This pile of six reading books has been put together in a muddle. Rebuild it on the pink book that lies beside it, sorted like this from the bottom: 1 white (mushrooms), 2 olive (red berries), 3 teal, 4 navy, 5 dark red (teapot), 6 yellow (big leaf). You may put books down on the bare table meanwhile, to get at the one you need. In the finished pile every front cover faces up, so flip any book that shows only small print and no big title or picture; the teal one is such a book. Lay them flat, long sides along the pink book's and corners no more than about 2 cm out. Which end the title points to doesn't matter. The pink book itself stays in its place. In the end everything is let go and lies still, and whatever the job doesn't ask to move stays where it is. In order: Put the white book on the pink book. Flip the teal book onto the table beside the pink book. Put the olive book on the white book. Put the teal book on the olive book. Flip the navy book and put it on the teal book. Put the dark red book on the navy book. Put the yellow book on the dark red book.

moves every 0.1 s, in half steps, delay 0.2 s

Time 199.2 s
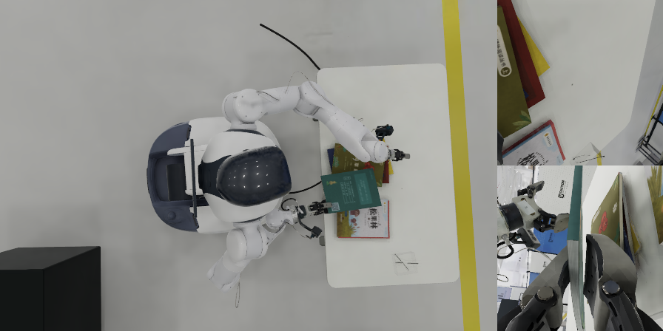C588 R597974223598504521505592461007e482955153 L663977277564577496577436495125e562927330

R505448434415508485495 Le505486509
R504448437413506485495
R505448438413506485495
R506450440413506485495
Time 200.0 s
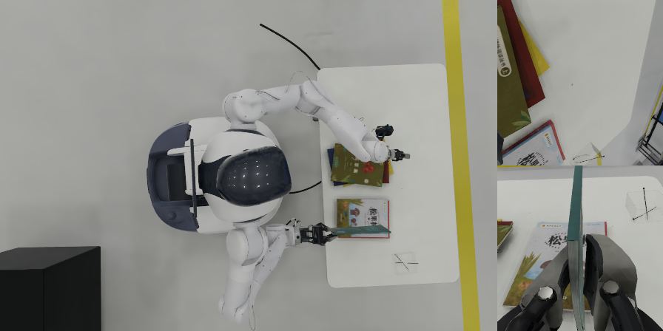C588 R598960195600501505505488401007e493932131 L663977277564577496577436495125e563925330

R492556426408510500495
R491562418399512499495
R492562420397512498495 Le505490507
R491562424399510499495e458522520 Le505488507
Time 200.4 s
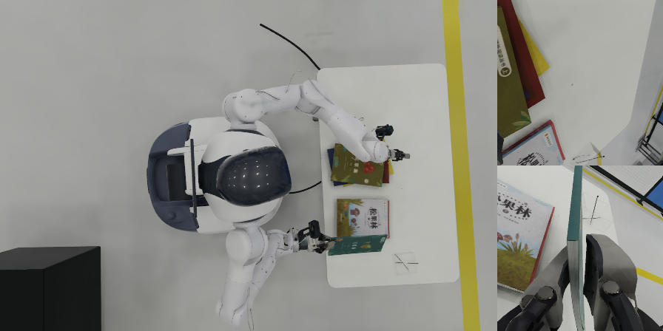C588 R597969184600502500502436423007e490930130 L663977277564577496577436495125e563925331

R491574435410508499495e437546536
R489586436423510501495
R490594455445506501495
R491592471456502501495
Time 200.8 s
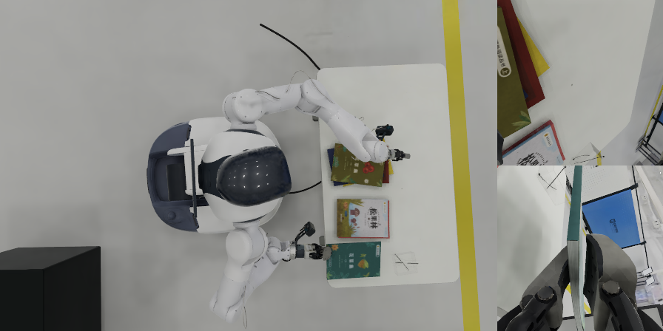C588 R595983172600500495499403476007e484935135 L664977277564577497577436495125e564924331

R493572481471502502495e477548541
R497544486484502502495e482534532
R502514493491502499495
R505500496
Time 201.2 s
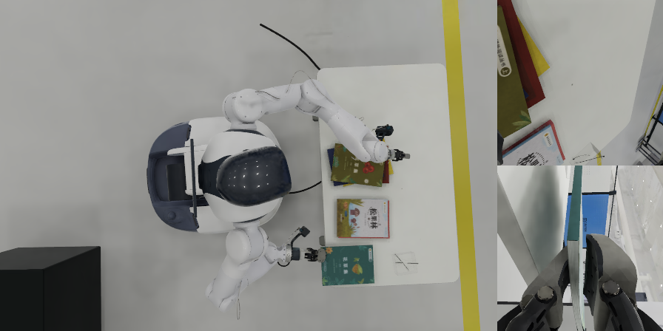C588 R593998169600501495501400498007e480943141 L663977277564577496577436495125e564924331

R506494498
R504496499
R504496499
R504494499
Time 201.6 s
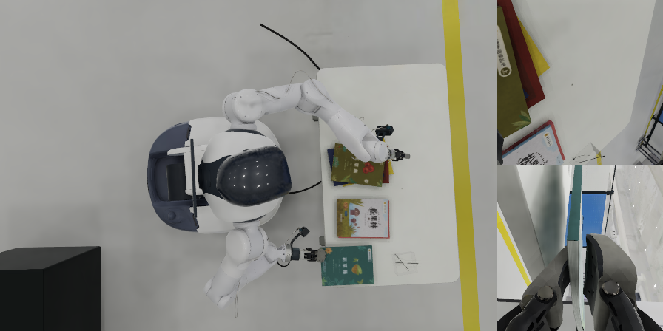C588 R593998168600500494500400500007e479945143 L663977277564577496577436495125e564924331

R504496499
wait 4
R500508500 L506506498499502498500
R500516500 L512510493
R498526501 L530526489500506496500
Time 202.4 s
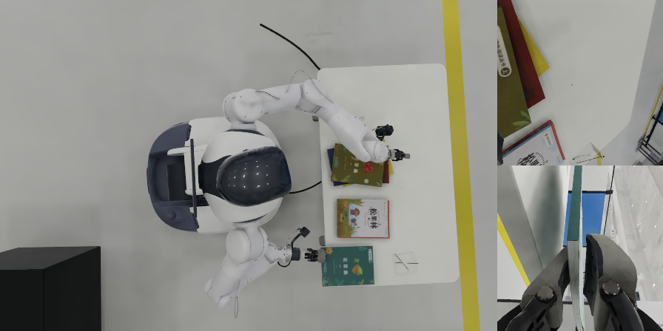C588 R594998168600500494500400500007e479945143 L664977277564577495577436495125e564923330

R498532501 L544536480501510491500
R498526501 L549546484501508491500
R499516503 L551548483502508493500
R499506503500498500521e490508514 L533544490502506495500
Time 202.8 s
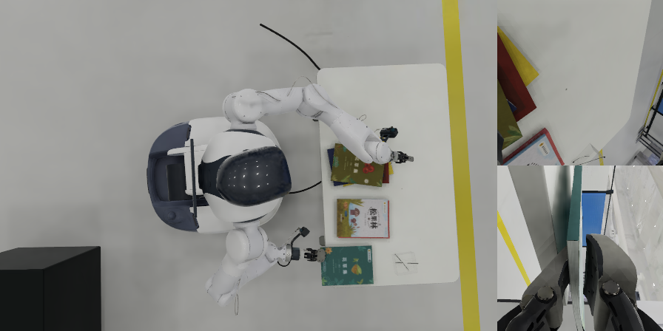C588 R593999168600500494500400500007e479948145 L672983273568573491573432492125e565923324

R496504501500498500521e488506513 L515538499
R486504497500502500516 L503528503
R476508498 L499518498
R452504503503500503500 L494510500501498504500
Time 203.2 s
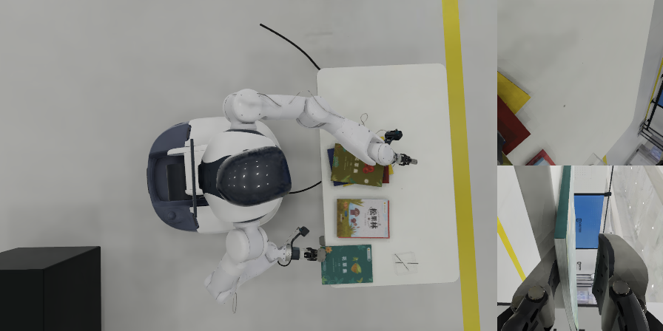C588 R593999168600498495498400500025e478948147 L677990272569571490571430489125e566922315

R436496507507500502500 L488508502502498506500
R451458523532500501500e461458487 L478510508500494513500
R474422533556498501500e469446475 L469512514501490519500
R491420557575494502500 L461512521501486519500
